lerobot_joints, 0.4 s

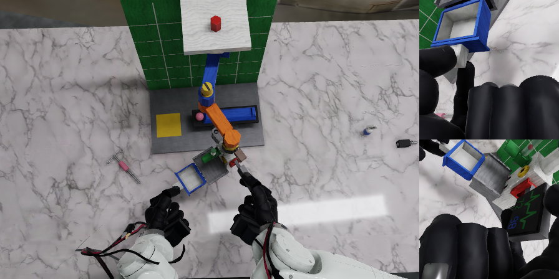R joints -68 -36 20 -136 98 -17 -79, 353 -101 194, 94 35 4, -5 0 100, 41, tips -23 -128 201, -10 -177 195, -30 -137 94, -13 -136 82, 2 -128 80. L joints 108 -75 -54 -120 -65 12 71, 354 54 122, 94 -33 7, 6 -5 -100, 10, tips -24 157 180, -16 163 175, -29 139 86, -18 136 76, 1 130 70. Camera 165 -24 1124, 29 0 -96, -2 -100 0
{"right_j1.pos": -67.6, "right_j2.pos": -35.6, "right_j3.pos": 20.5, "right_j4.pos": -135.8, "right_j5.pos": 97.6, "right_j6.pos": -17.1, "right_j7.pos": -79.2, "right_grip.pos": 45, "right_thumb_x.pos": -23.0, "right_thumb_y.pos": -127.5, "right_thumb_z.pos": 201.3, "right_index_x.pos": -9.9, "right_index_y.pos": -176.5, "right_index_z.pos": 195.3, "right_middle_x.pos": -29.7, "right_middle_y.pos": -137.5, "right_middle_z.pos": 94.5, "right_ring_x.pos": -13.3, "right_ring_y.pos": -136.2, "right_ring_z.pos": 82.5, "right_little_x.pos": 1.9, "right_little_y.pos": -128.3, "right_little_z.pos": 80.2, "left_j1.pos": 108.3, "left_j2.pos": -75.0, "left_j3.pos": -54.2, "left_j4.pos": -120.3, "left_j5.pos": -65.2, "left_j6.pos": 12.5, "left_j7.pos": 70.9, "left_grip.pos": 10, "left_thumb_x.pos": -23.8, "left_thumb_y.pos": 157.3, "left_thumb_z.pos": 180.3, "left_index_x.pos": -16.4, "left_index_y.pos": 163.2, "left_index_z.pos": 174.8, "left_middle_x.pos": -28.9, "left_middle_y.pos": 138.8, "left_middle_z.pos": 85.5, "left_ring_x.pos": -17.9, "left_ring_y.pos": 135.7, "left_ring_z.pos": 75.6, "left_little_x.pos": 1.0, "left_little_y.pos": 130.2, "left_little_z.pos": 69.6}

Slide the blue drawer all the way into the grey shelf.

{"right_j1.pos": -67.6, "right_j2.pos": -35.6, "right_j3.pos": 20.5, "right_j4.pos": -135.8, "right_j5.pos": 97.6, "right_j6.pos": -17.1, "right_j7.pos": -79.2, "right_grip.pos": 0, "right_thumb_x.pos": -23.2, "right_thumb_y.pos": -127.7, "right_thumb_z.pos": 201.3, "right_index_x.pos": -10.2, "right_index_y.pos": -176.9, "right_index_z.pos": 195.5, "right_middle_x.pos": -29.7, "right_middle_y.pos": -137.5, "right_middle_z.pos": 94.5, "right_ring_x.pos": -13.3, "right_ring_y.pos": -136.2, "right_ring_z.pos": 82.5, "right_little_x.pos": 1.9, "right_little_y.pos": -128.4, "right_little_z.pos": 80.1, "left_j1.pos": 106.5, "left_j2.pos": -77.0, "left_j3.pos": -53.3, "left_j4.pos": -118.5, "left_j5.pos": -64.9, "left_j6.pos": 12.6, "left_j7.pos": 71.8, "left_grip.pos": 0, "left_thumb_x.pos": -24.5, "left_thumb_y.pos": 158.1, "left_thumb_z.pos": 180.0, "left_index_x.pos": -16.4, "left_index_y.pos": 163.1, "left_index_z.pos": 174.8, "left_middle_x.pos": -28.9, "left_middle_y.pos": 138.8, "left_middle_z.pos": 85.5, "left_ring_x.pos": -17.9, "left_ring_y.pos": 135.7, "left_ring_z.pos": 75.6, "left_little_x.pos": 0.9, "left_little_y.pos": 130.2, "left_little_z.pos": 69.6}
